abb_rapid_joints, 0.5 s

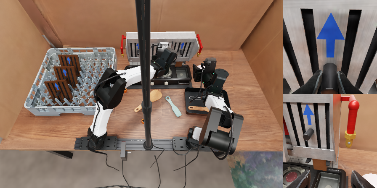R joints -19 69 28 29 -30 -5, 373 -291 242, 97 19 -16, 19 -98 -1, 42. L joints -48 118 95 -10 -43 -24, 461 -87 229, 91 -1 -42, -1 -100 1, 16. Camera -196 12 880, 52 1 -86, 1 -100 -1
T_ROB_R: MoveAbsJ [-19.4,69.0,27.7,28.7,-30.4,-4.5], vmax, fine, tool0;
T_ROB_R: g_MoveTo 41.9;
T_ROB_L: MoveAbsJ [-48.3,117.9,94.5,-10.1,-42.6,-23.8], vmax, fine, tool0;
T_ROB_L: g_MoveTo 16.3;

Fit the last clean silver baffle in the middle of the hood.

T_ROB_R: g_MoveTo 42.1;
T_ROB_L: MoveAbsJ [-48.0,118.9,96.8,-7.9,-44.5,-20.6], vmax, fine, tool0;
T_ROB_L: g_MoveTo 0.0;
